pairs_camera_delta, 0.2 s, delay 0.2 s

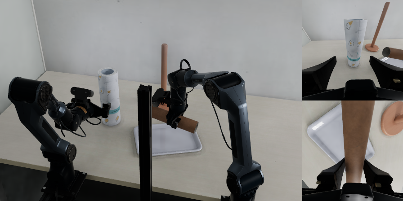R 99 79 1350, 0 70 72, 43 -65 63, 49. L -217 13 1349, 27 -27 92, 96 17 -23, 100. Camera 906, 0 -84 -55

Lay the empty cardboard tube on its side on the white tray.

R: position x=-1 y=+39 z=+15 rotation rx=-5.8 ry=-1.1 rz=-4.6 grip=-6 | L: position x=+10 y=+8 z=+23 rotation rx=-0.2 ry=+1.2 rz=-0.1
